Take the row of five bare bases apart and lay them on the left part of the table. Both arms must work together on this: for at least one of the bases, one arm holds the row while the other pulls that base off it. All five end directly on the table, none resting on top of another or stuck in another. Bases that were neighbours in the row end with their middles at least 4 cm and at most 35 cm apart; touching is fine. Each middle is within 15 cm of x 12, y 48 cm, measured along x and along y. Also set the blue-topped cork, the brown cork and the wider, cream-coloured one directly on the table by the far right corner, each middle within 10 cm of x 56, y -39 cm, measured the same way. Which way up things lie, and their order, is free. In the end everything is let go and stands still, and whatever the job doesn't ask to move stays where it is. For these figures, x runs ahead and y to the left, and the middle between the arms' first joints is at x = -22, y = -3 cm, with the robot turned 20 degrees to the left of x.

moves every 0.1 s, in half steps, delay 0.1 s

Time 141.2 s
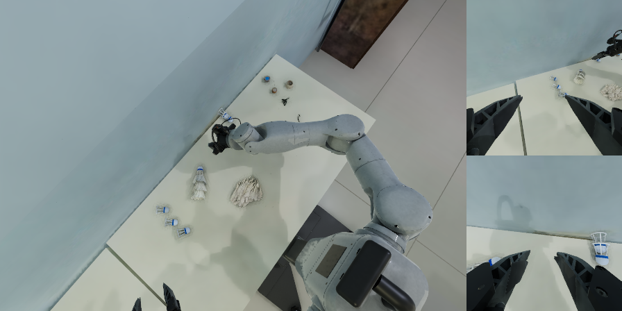C575 R484744345449579533559505581050e595683320 L436701198462559572588500547079e526692118

R617512623503528489500e568506505
R612510620505528490500e562502505
R551506548502512496500e527500502
R511504506
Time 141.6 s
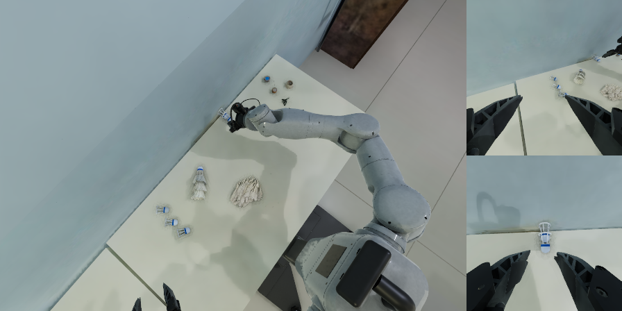C575 R500746361458581541569500572050e603683321 L436701198462559572588500547079e526692118

R501500501
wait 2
R494516508
R487532515500498500500
R478548523
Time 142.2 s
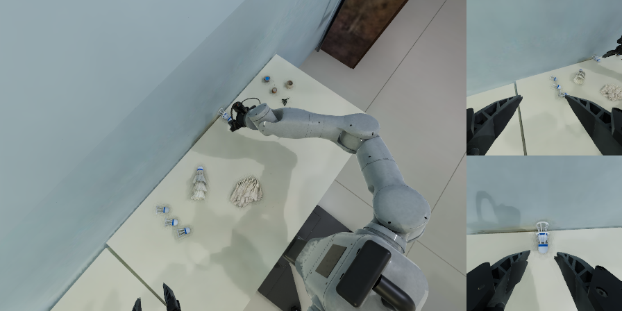C575 R499749363457581540569500573050e601684320 L436701198462559572588500547079e526692118

R474556527500498500500
R476548525
R482538519
R488518511501500499460
